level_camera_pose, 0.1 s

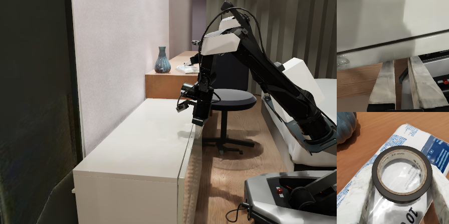R 124 225 1844, -70 42 58, 63 0 77, 62. L 116 427 1144, -15 99 7, 36 -1 93, 17. Camera 699, 0 28 96, 100 1 0
R531556711430542558563500577062 L529607536485599507536499593017

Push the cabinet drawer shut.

R531558711429542557563500578021 L529607536485599507536499593018
